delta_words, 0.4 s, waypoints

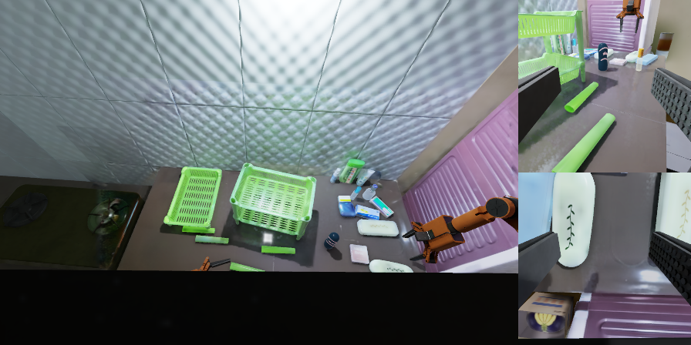R 542 814 253, -15 99 0, 5 0 100, 72. L -83 797 167, 94 11 32, 32 0 -95, 73. Base. Camera 944, 0 81 59, 100 0 0

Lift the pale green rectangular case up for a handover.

R right 0 tipaway 0 L down 1 near 1 tipaway 0 B519505501
